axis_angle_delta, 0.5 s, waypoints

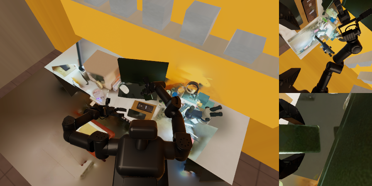R 637 -36 32, 34 11 -93, 30 -96 -1, 87. L 347 136 162, -9 -100 -1, -71 6 70, 108. Camera -182 -6 1334, 53 3 -85, 4 -100 -1

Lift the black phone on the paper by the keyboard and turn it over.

right position: 0.4 0.2 0.7; rotation: 0.27 -0.96 -0.11 0.7; gripper: 6.9
left position: 0.0 0.0 0.0; rotation: 0.54 0.50 -0.68 0.1; gripper: 10.7
